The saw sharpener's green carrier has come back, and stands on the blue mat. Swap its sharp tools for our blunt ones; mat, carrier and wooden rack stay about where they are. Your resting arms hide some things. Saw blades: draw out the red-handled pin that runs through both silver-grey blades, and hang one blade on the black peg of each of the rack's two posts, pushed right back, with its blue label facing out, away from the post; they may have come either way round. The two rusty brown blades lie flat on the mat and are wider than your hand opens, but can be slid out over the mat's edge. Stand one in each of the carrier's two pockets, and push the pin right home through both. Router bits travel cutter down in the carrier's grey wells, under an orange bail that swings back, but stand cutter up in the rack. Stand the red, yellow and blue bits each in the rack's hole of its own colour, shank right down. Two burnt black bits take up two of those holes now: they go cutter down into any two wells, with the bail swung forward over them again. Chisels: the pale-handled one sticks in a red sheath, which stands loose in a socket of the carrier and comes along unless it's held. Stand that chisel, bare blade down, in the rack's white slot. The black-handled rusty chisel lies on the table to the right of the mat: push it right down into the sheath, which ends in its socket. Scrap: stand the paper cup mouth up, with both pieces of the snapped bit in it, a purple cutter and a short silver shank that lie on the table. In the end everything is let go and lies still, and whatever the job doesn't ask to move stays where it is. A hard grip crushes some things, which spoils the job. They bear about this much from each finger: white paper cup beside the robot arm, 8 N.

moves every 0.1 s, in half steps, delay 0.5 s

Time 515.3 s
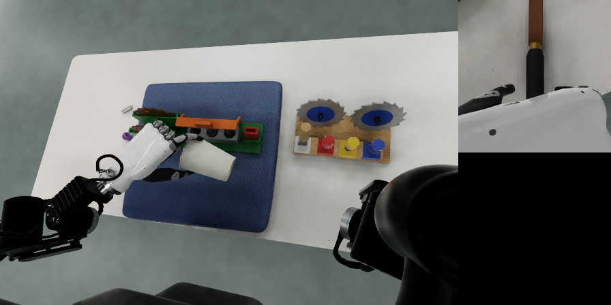C571 R556675244501592539581522445047e533558251 L457627285580560504539444573068e349594238

hold
L498490502501500506500
L497478505502500510500
L494470511504498511500
L491472514505498513500
L491474514505498513500
L491474514507498513500
L491476514505498513500
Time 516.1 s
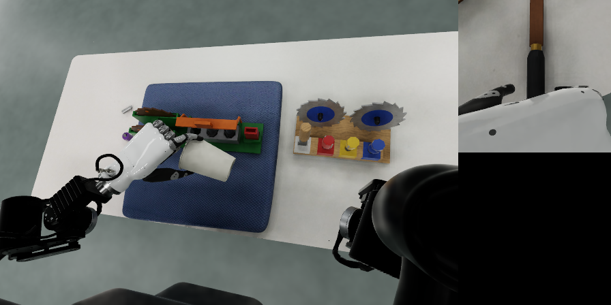C571 R556675244502592539581522445047e532558251 L457626285578562503541445573068e349593239

L489476517504496511500
L488478519504496511500e500492502
L486480519505498513500e500494500
L485488517503498514500
L486486519503498512500
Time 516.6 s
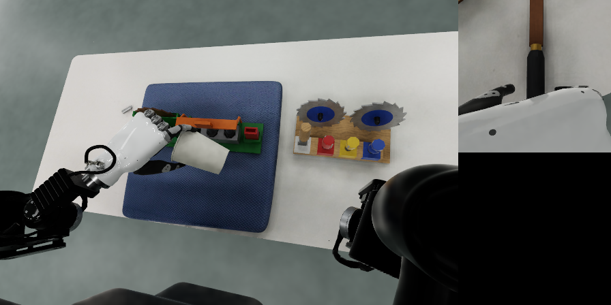C571 R556675244502592539581522445047e532558251 L455620288570571507546448572068e349587240

L485484524504498511500
L485484524505498513500
L485486524504498511500
L485486524504498511500
L483490524504496511500
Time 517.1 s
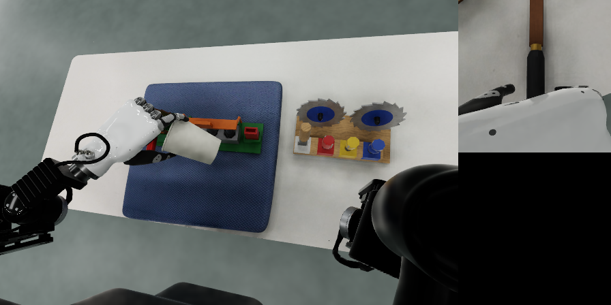C571 R556675244502592539581522445047e532558251 L452616292562578510550451571068e349584241

L483490524504496511500
L483492524504498511500
L483490526504498511500
L483492526504496511500
L485494524504498509500
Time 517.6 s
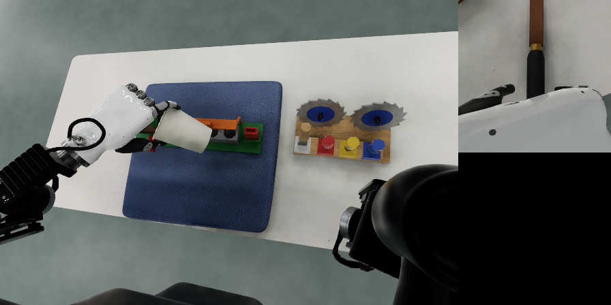C571 R556675244502592539581522445047e532558251 L448613297553584514554454571068e349581242

L487496523502498510500
L483498524503498512500
L485498524502498510500
L485500524502498510500
L485500524504498509500
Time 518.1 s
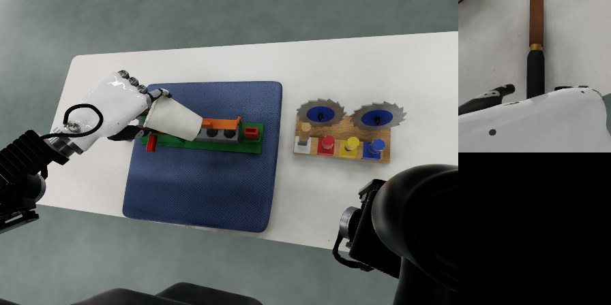C571 R556675244502592539581522445047e532558251 L444612303544588518557457570068e350578243

L485500524504498509500
L484502522502498510500
L486502521502498510500
L487504523503498512500
L487504523502498510500
